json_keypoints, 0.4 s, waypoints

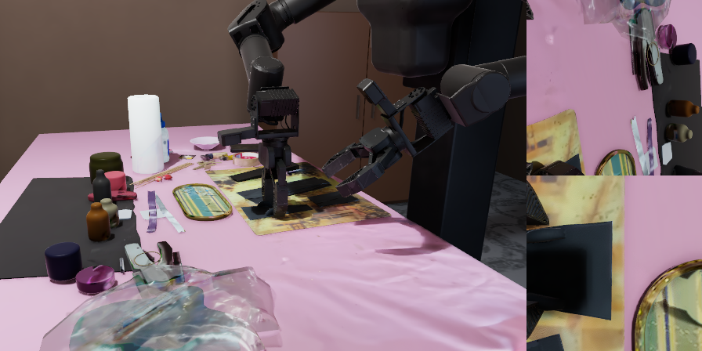R 320 53 9, 0 0 -100, 4 -100 0, 63. L 268 220 112, 80 -14 -59, -17 -99 1, 108. Camera 619 1014 407, -26 -92 -30, -96 27 0
{"right": {"points": [319.9, 52.9, 129.5, 318.0, 94.4, 9.4, 321.0, 11.3, 9.5]}, "left": {"points": [171.8, 236.7, 182.8, 256.9, 156.9, 113.0, 278.2, 283.1, 111.9]}}

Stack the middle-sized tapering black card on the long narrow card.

{"right": {"points": [320.7, 53.4, 178.4, 319.5, 87.2, 58.6, 321.8, 20.6, 58.3]}}
